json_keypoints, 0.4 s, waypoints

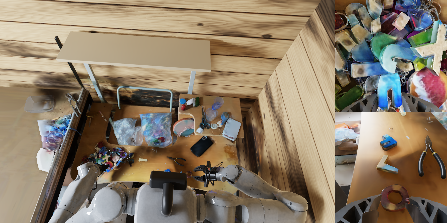R 233 -157 47, 11 78 -61, 99 -14 0, 33. L 216 421 31, 35 9 -93, 43 -90 8, 24. Camera -99 -3 1283, 52 3 -85, 8 -100 1
{"right": {"points": [219.1, -250.5, 120.2, 206.4, -152.8, 46.6, 259.2, -160.5, 46.6]}, "left": {"points": [173.7, 410.0, 143.4, 225.1, 401.0, 33.1, 206.2, 440.4, 29.8]}}

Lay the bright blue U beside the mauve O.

{"right": {"points": [242.7, -197.9, 134.2, 223.2, -105.8, 55.5, 274.7, -107.7, 57.4]}, "left": {"points": [161.8, 395.2, 187.2, 211.9, 388.2, 77.1, 199.4, 418.7, 74.4]}}
